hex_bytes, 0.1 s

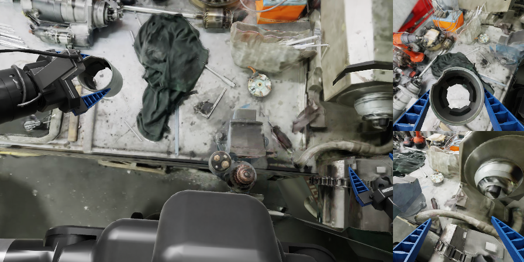R 422 761 60, -23 60 76, 95 -3 31, 101. L -220 654 248, 61 63 48, 49 17 -86, 77. Camera 983, 0 98 19, 100 0 0

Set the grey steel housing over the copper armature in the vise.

8008008008008008000009CF8F483B77182D898A2D
